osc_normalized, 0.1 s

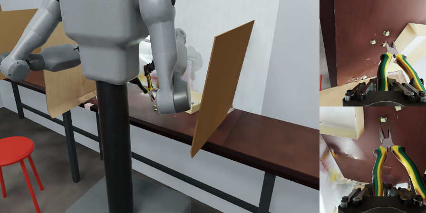R 314 20 188, 34 66 -68, -94 22 -26, 22. L 242 31 164, 33 -76 -56, 92 15 35, 21. Camera -869 -678 604, 81 43 -40, 47 -89 0

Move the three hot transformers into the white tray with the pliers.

[0.015, 0.003, -0.010, 0.007, 0.038, -0.013, 1.00, -0.005, 0.008, -0.022, -0.011, -0.037, -0.001, 1.00]
